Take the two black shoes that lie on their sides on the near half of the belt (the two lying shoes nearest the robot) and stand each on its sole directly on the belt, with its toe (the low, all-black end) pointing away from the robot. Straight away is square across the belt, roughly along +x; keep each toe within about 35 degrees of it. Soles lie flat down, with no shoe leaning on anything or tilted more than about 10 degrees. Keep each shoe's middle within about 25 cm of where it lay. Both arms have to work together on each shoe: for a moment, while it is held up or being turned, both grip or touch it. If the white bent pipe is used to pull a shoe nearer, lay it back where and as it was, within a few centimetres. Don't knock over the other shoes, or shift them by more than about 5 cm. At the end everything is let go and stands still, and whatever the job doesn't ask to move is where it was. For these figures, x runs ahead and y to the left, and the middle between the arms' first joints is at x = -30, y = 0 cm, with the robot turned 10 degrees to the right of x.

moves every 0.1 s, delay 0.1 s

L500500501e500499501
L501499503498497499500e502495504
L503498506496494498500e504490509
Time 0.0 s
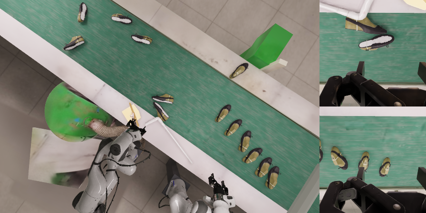C586 R615768132528588539419500558089e516724019 L466770235527589537419501558089e392724106

L505496510493490497500e507482516
L508494516491487495500e511474524
L511492522488483494500e516467532
L514492527485480493500e520461541
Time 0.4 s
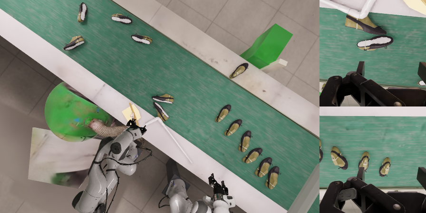C586 R615768132528588539419500558089e516724019 L467770237527590535413507548089e394720109

L517493532483477493500e524457549
L520495536481474494500e529455557
L523498540479472494500e533456564
L526502544478469494500e537457571
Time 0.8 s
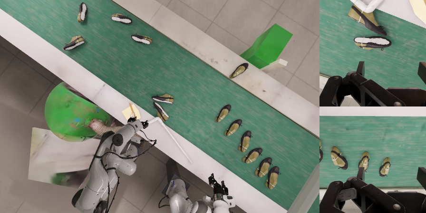C586 R615768132528588539419500558089e516724019 L470769245525592528404519522089e400710120

L529506549477467495500e540461577
L532512552477465496500e544466582
L534517555477463497500e549473586
L536523557477462499500e553480588
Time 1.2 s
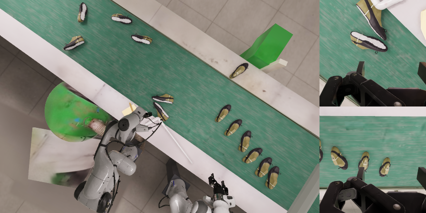C586 R615768132528588539419500558089e516724019 L477773258522596517405525483089e412701139

L536529558478461500500e556488590
L537535559479460502500e558497590
L537542558480459503500e559506589
L537548557481460504500e559515587
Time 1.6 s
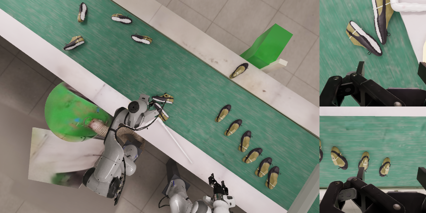C586 R615768132528588539419500558089e516724019 L486784273517598506420517442089e426698161

L537553554482460506500e559523584
L535557551483461507500e558531580
L534560547484462508500e557538575
L533562543486464509500e555544569
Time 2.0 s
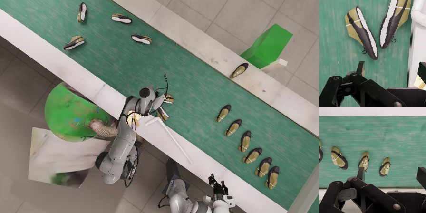C586 R615768132528588539419500558089e516724019 L495802286511599494450500413089e441704182

L531564539488466510500e551548562
L528564534489468510500e547551556
L526562529491470510500e543552549
L523559525492473510500e538552542
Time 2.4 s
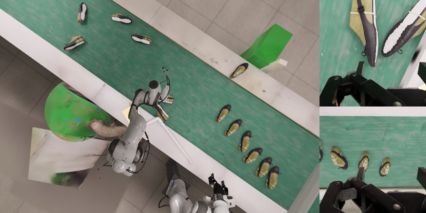C586 R615768132528588539419500558089e516724019 L502823294505599485482486403089e454716198

L520554521493476510500e534550536
L518548517494478509500e529547530
L516542514495481508500e525543525
L514534512497485507500e520537519
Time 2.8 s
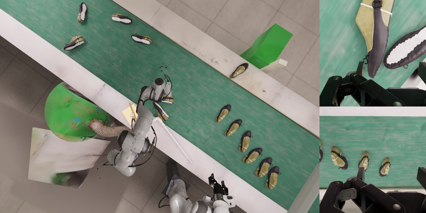C586 R615768132528588539419500558089e516724019 L506842297500598479509479403089e463729208

L511525510498488506500e516530515
L509514508498492504500e511522510
L507505506499495503500e508514506
L506498506499497501500
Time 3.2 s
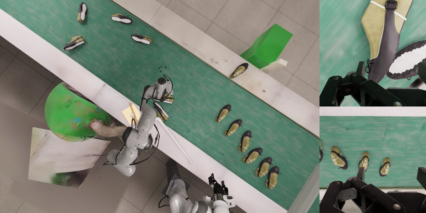C586 R615768132528588539419500558089e516724019 L507848298498597477517478404089e466735211

L505496505
L504495504
L504496503
L503498502
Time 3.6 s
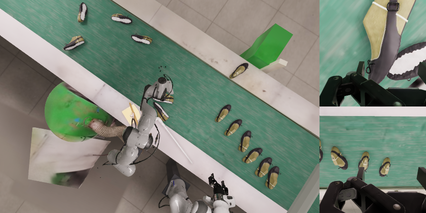C586 R615768132528588539419500558089e516724019 L508847299498597477518477404089e467736212

L503500501
L502501501
hold
hold
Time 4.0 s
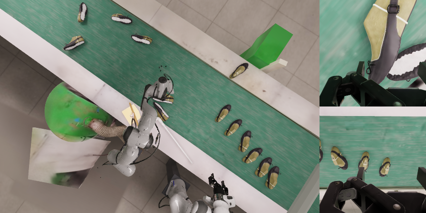C586 R615768132528588539419500558089e516724019 L509847299498597476518477404089e467737212

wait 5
L503514498500501500500
L506529498499502500500
L507535498
L507542498
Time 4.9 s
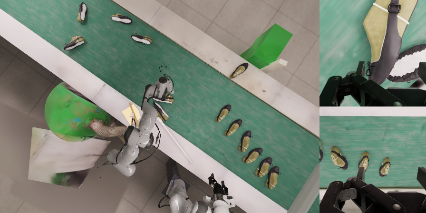C586 R615768132528588539419500558089e516724019 L509852298497597475519476405089e468739213

L506541498
L504533499502502498500
L503528499502502498500
L503523499502502498500
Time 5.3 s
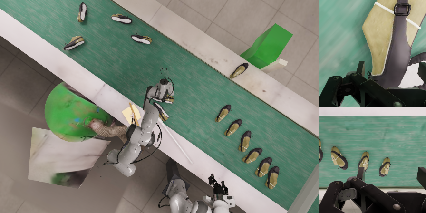C586 R615768132528588539419500558089e516724019 L509863297496597474519475405089e470744215

L502520498502502498500
L502516498502502498500
L502514497502502498500
L502513497501502497500
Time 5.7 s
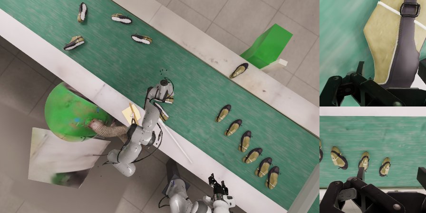C586 R615768132528588539419500558089e516724019 L510867296496597475519476405089e471746215

L502512497501502497500
L501511497501502498500
L501510497502502498500
L501508498502502498500
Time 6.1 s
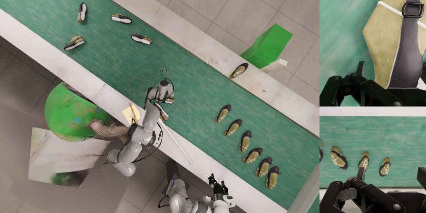C586 R615768132528588539419500558089e516724019 L510870296496597474519475405089e471747216

L501506498502502498500
L501504498502502498460
L501503499501502498460
L501501499501502498460
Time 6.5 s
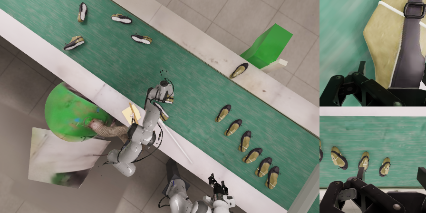C586 R615768132528588539419500558089e516724019 L510870296496597474519476405076e471748216

L501501500502502498460
L501498499502502498460
L501497500502502498460
L501497500502502498460
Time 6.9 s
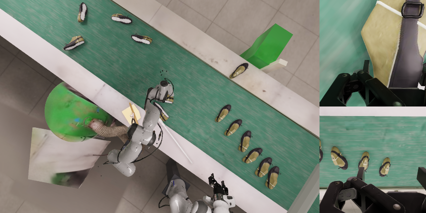C586 R615768132528588539419500558089e516724019 L510870295496596474519475405074e471747215

L501497500502502498490
L501497500502502498490
L501497500502502498490
L500497500502502498490
L500497499
L500497498
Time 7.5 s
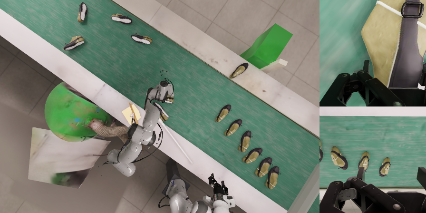C586 R615768132528588539419500558089e516724019 L510870296496597476517477404074e471747215

L500498498
L500498498
L500498498
L500498498
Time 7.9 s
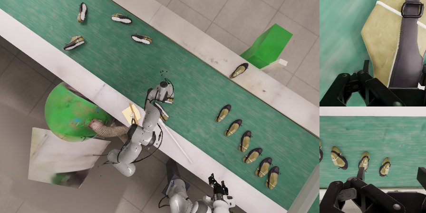C586 R615768132528588539419500558089e516723019 L510870296497597477516478404074e471746215

L500498499
L500498499
R497506509501499502500 L500488499
R494512517501499504500 L500479498
R490519529503498506500 L501474498501506499490
R487524539503498508500 L502473498504511498490
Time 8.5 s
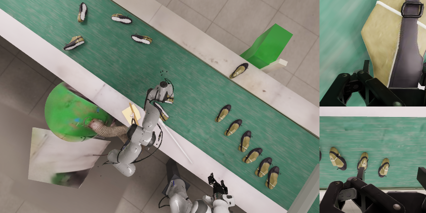C586 R614771135525588540418498557089e518722020 L510868296498597477515478404074e471744214

R489523537503498507500 L501477497504513499490
R489524539503499508500 L502481497507515500490
R489524540503499508500 L504484497508517500490
R491521535503499507500 L504487498508516500490
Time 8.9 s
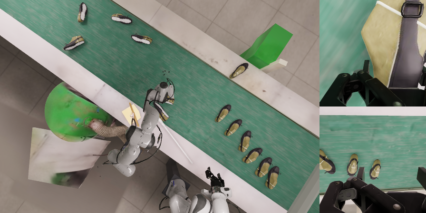C586 R610778145518588543417491555089e525716022 L512862295498598482501482402074e470739211

R491522537503499507500 L507487497508517499490
R490523539503499508500 L509486498509518498490
R491521535503499507500 L508487499508516499490
R491523537502499508500 L510486498508517498490
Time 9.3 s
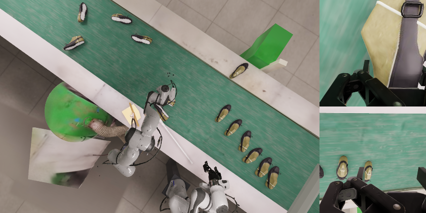C586 R606784155512588546416484552089e533710028 L515860293499599489484489402074e470734208

R491524540503499508500 L513486497508518498490
R493520536502500507500 L512487498507516498490
R493520539502499507500 L515487498508516497490
R493521541503499507500 L517487498508518497490
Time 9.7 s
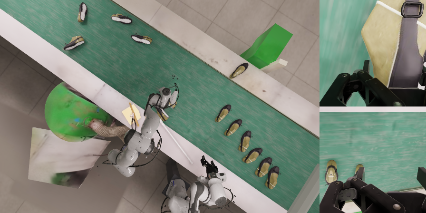C586 R603791164506588548417478551089e541705035 L520858291502600494468495405074e470731205

R495518537503499506500 L515488499507516497490
R495521539502498506500 L518489498507516497490
R495523541502498506500 L521489498508517496490
R496520538502498505500 L519490499507516496490
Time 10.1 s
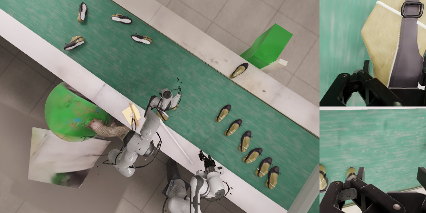C586 R599797173499586550418470550089e549701044 L526856289507600499453503412074e469729203

R496522540502497505500 L521490498507517495490
R495523542502497505500 L523490498507518495490
R497520538502498505500 L520491500506515495490
R497522540502498505500 L522491499505515494490
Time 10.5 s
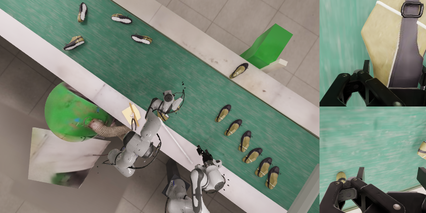C586 R595804183492585552420464547089e557699056 L533855286512599503438510422074e469727202

R496523542503498505500 L525492499505517493490
R498521538503498503500 L522492501505515494490
R498523540502498503500 L524493500504515493490
R497524542502498503500 L527493499504516492490
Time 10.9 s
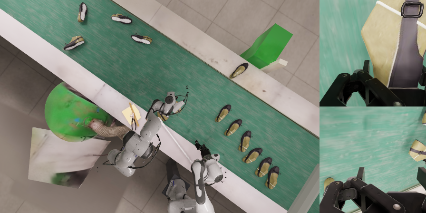C586 R592810192486583554421457545089e560698069 L539854284518598504427516434074e468727203

R498521539502498503500 L525494500503514492490
R497523541502498504500 L526495500503514492490
R495524543502497505500 L528497500503516491490
R496521539502497504500 L526498502502514492490
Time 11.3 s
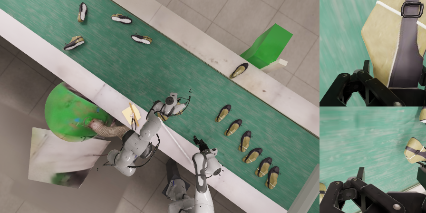C586 R589816202481581556423452543089e559699083 L546853281526597503418523448074e466727204

R495523541503497505500 L527501502502514491490
R494525543503497505500 L530503504502515490490
R495522539503497505500 L528504506502513491490
R494523542503497505500 L530505507501514491490
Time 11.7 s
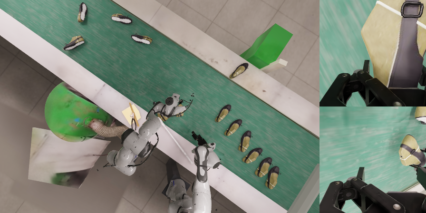C586 R587823212475578557425447540089e556703096 L552852277533595499412530463074e464728206

R492525544504497506500 L532506508500515490490
R493522540504497506500 L530505509500513490490
R493524541504497506500 L530506509499514490490
R493525543504497507500 L530507508498515490490
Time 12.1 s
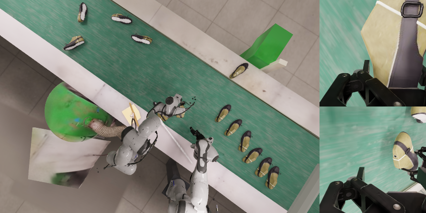C586 R583829221469575558428442537089e555708108 L558853275539592494410537478074e463731210

R495521539504498507500 L528506509497513491490
R494523541504497508500 L527506508496514490490
R492524543505497508500 L527507508496515490490
R493521539505497508500 L524506509496513490490
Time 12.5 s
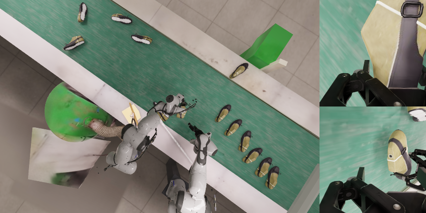C586 R579835231462571559432435534089e555715118 L563855273543589486410543493074e462735214

R493522539506497508500 L522507510495513490490
R493521537506497509500 L520507510495512491490
R493519535506497509500 L519507510495511491490
R496515530505498507500 L517506510495509493490
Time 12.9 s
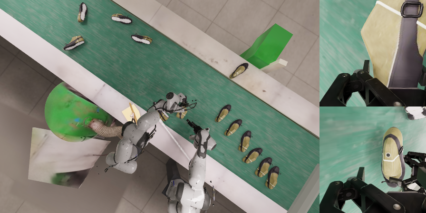C586 R576842239454565561437428529089e556722126 L566856273546586478413548505074e461741218

R496512527505498507500 L515506510495508493490
R496508523505498507500 L513505510496507494490
R496506521505498507500 L512505510496507495490
R497505518505498507500 L510505510496506495490
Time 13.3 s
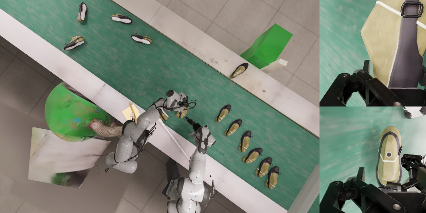C586 R574846244449561561441424526089e558728131 L568857272548583472416552512074e461745221

R498504517505498506500 L509505510496505496490
R498504515505498506500 L508506510496504496490
R498503515505498506500 L507506510496504497490
R498503514504499505500 L506506510496504497490
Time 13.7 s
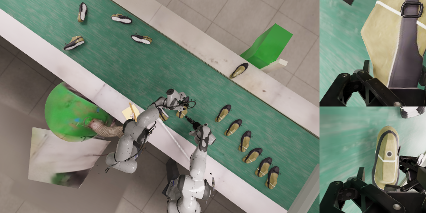C586 R573847247445557562444420524089e560731133 L569858272549581468418555516074e461748222

R499502512504499504500 L506505510497503498490
R500500510503499503500 L505505510497501498490
R501498509503500502500 L505504509
R502497507503500502500 L504504508
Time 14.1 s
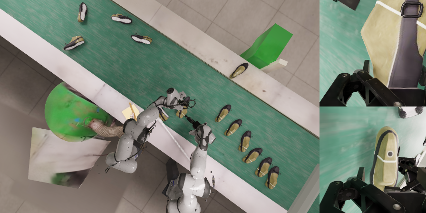C586 R572849248444555562446419523089e561733135 L569859273549580466419556517074e461750223

R501497507503500502500 L504503508
R501497506503500502500 L504502510
R502499505 L504499511
R502500503 L504496510
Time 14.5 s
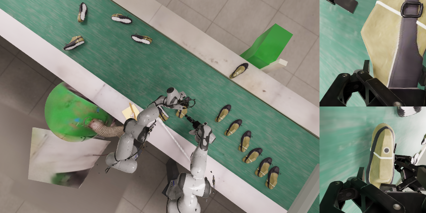C586 R572848250443553563447418521089e562734135 L569861273549579463420557517074e461753224

L503495507
L502495503
L501497500
hold
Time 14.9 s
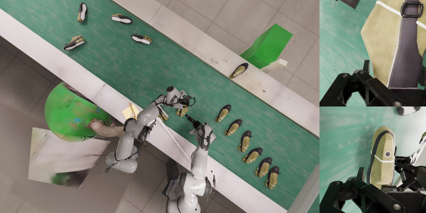C586 R573848250443552563447418520089e562734135 L570859275550579464420558516074e461754225

L499500498
L499501498
L499501498
L499501498
L499501498
L499501498
L499501498
hold
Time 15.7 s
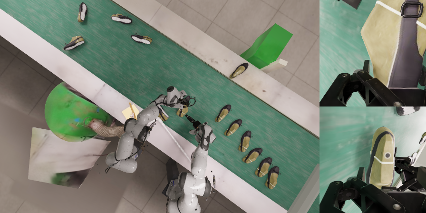C586 R573848250443552563447418520089e562734135 L571859274550579464420558515074e461754225

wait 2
L498499501
L499499502
R493508507500500498500 L499499501
R487515515501500497500 L499499501
R487516516501500497500 L499499501
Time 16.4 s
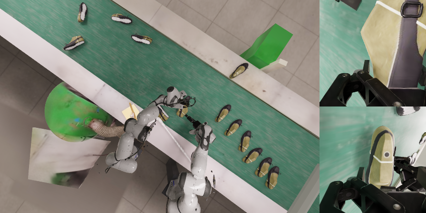C586 R572848251443552563447417519089e562735136 L570860274550579463420558515074e461754225

R486520519
R488520520
R490518520
R492516519
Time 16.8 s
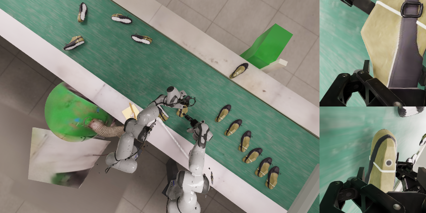C586 R567853255443552563446418519089e560738138 L570859275550579464420558516074e461754224

R496512515
R497510513
R498509512
R497509512
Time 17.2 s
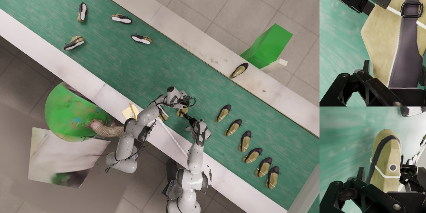C586 R565855257443552563446418518089e560742140 L570859274549579464420557516074e461753224

R496509512
R496509511
R497508511
R498508510
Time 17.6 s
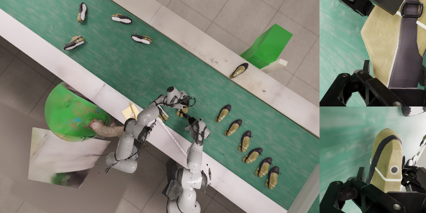C586 R563856259443552563445418518089e560743141 L570859274549579464420557516074e461753224

R499507509
R500506507
R501505506
R501504506
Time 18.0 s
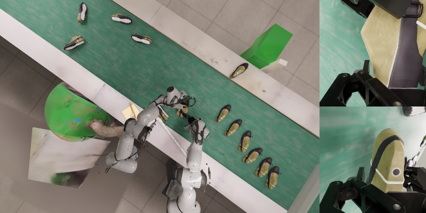C586 R563857260443552563445418518089e559744141 L570859274549579464420557516074e461753224

R501503506
R501503506
R500503505
R500503503
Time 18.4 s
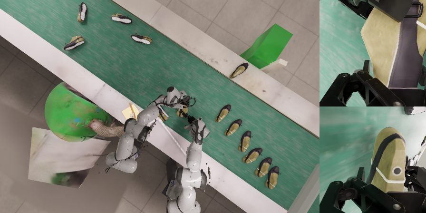C586 R563857261444553564445419518089e559745141 L570859274549579464420557516074e461753224

R500502501
hold
hold
R500499500500500500460
